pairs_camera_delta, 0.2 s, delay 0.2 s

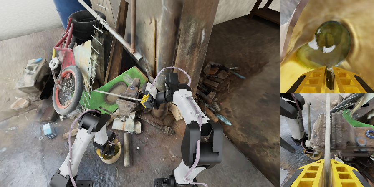R 15 42 735, -83 20 52, 22 -74 63, 8. L -221 424 1029, 4 54 84, 99 8 -10, 8. Camera 1204, 1 -63 -77

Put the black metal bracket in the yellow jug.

R: position x=+0 y=+0 z=+0 rotation rx=+0.0 ry=-0.1 rz=+0.0 grip=-8 | L: position x=-3 y=+3 z=+3 rotation rx=+0.2 ry=-1.1 rz=-0.5 grip=+20
